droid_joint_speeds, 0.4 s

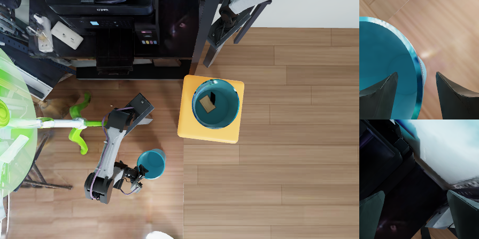R joints 21 59 75 -52 17 11, 271 -253 853, 83 1 -56, 1 -100 1, 87. L joints 120 179 76 36 -51 -49, -270 549 224, -80 -18 -58, -9 98 -18, 54. Camera -178 173 1404, 1 -2 -100, -69 -72 1

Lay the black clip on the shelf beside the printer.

[0.00, 0.00, 0.00, 0.00, 0.00, 0.00, 0.00, -0.02, -1.05, -0.68, -0.55, 0.18, -0.02, 0.37]
